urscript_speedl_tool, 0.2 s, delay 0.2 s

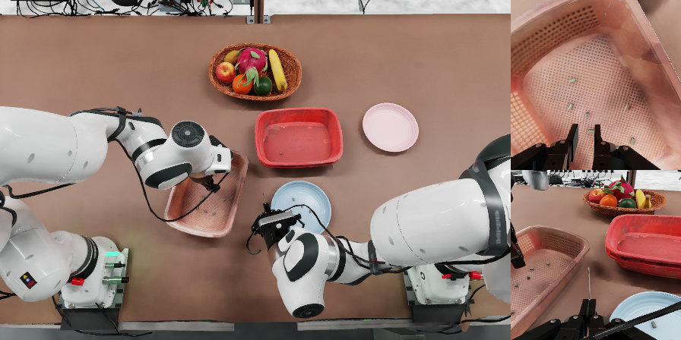R 31 934 225, -22 57 79, 96 -1 27, 4. L -161 973 313, -2 100 -1, 72 1 -70, 22. Camera 1049, 0 94 35, 100 0 0

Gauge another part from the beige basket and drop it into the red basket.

speedl(in_tool([0.000, 0.000, 0.000, 0.00, 0.00, 0.00]), a=5) # right
rq_move(255) # right
speedl(in_tool([-0.006, 0.000, 0.026, 0.00, 0.00, 0.00]), a=5) # left
rq_move(195) # left
